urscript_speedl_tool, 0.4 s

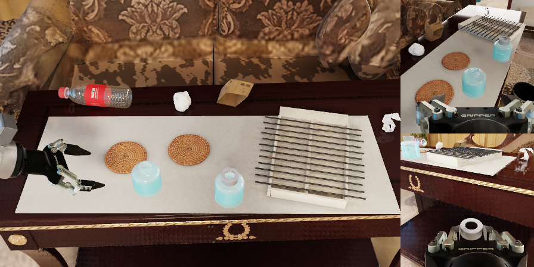R 465 928 406, -45 42 79, 87 0 49, 39. L -241 765 627, 71 60 35, 44 0 -90, 99. Camera 886, -2 72 69, 100 2 0

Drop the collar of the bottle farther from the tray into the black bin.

speedl(in_tool([0.030, -0.001, 0.004, -0.02, -0.05, -0.12]), a=5) # right
rq_move(91) # right
speedl(in_tool([-0.013, 0.018, 0.089, 0.13, 0.13, -0.08]), a=5) # left
rq_move(27) # left
